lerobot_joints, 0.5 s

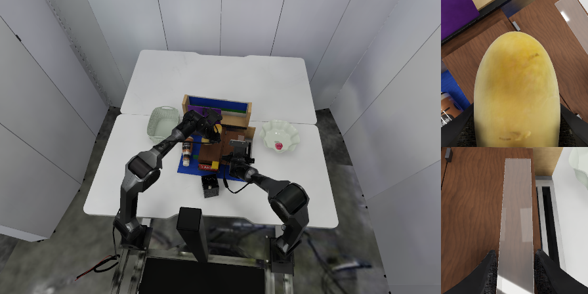R joints 43 103 -60 -58 36 89, 375 -104 135, 68 -5 -73, -4 -100 3, 28. L joints -35 116 -111 1 65 2, 419 29 210, 32 -23 -92, -59 -81 0, 55. Camera -158 -44 1065, 52 3 -85, 9 -100 3
{"right_j1.pos": 43.1, "right_j2.pos": 102.6, "right_j3.pos": -60.5, "right_j4.pos": -58.2, "right_j5.pos": 36.1, "right_j6.pos": 88.9, "right_grip.pos": 29, "left_j1.pos": -35.2, "left_j2.pos": 116.0, "left_j3.pos": -111.3, "left_j4.pos": 0.5, "left_j5.pos": 64.9, "left_j6.pos": 2.3, "left_grip.pos": 56}

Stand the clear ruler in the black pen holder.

{"right_j1.pos": 43.0, "right_j2.pos": 97.3, "right_j3.pos": -66.2, "right_j4.pos": -49.5, "right_j5.pos": 41.9, "right_j6.pos": 78.3, "right_grip.pos": 23, "left_j1.pos": -35.4, "left_j2.pos": 115.1, "left_j3.pos": -111.6, "left_j4.pos": 0.6, "left_j5.pos": 65.3, "left_j6.pos": 2.3, "left_grip.pos": 51}
